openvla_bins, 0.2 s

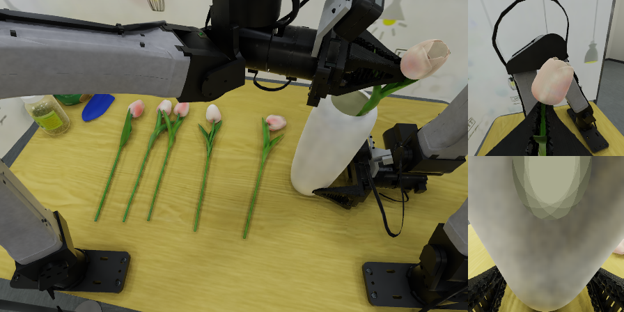R 173 33 575, -99 -2 12, 8 -83 55, 87. L 185 -97 319, 96 24 -17, -29 88 -38, 7. Camera 544, -3 -55 -84

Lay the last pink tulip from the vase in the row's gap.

128 128 128 128 128 128 219 128 128 128 128 128 128 0
